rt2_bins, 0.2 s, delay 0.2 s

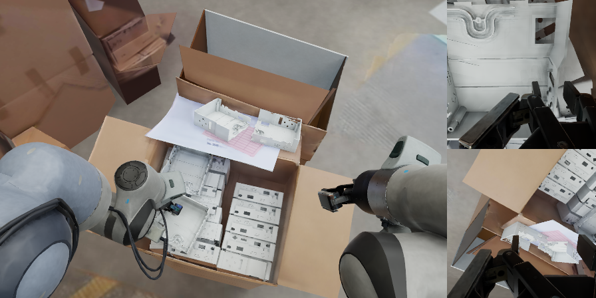R 374 -248 513, 34 14 -93, -38 93 0, 68. L 395 173 173, 7 -4 -100, 38 93 -1, 34. Camera 151 -24 1148, 42 3 -91, 8 -100 0

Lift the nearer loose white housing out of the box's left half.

0 131 138 118 129 131 138 90 128 128 128 128 128 128 157
